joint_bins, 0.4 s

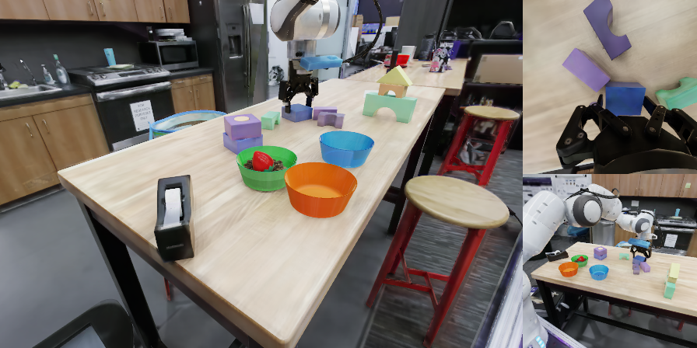R joints -14 47 -9 -70 8 116 -14, 706 -249 25, -2 1 -100, 16 99 1, 89. Camera 153 425 266, 65 -58 -49, -68 -74 -1

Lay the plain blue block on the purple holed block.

128 128 128 129 128 128 128 255
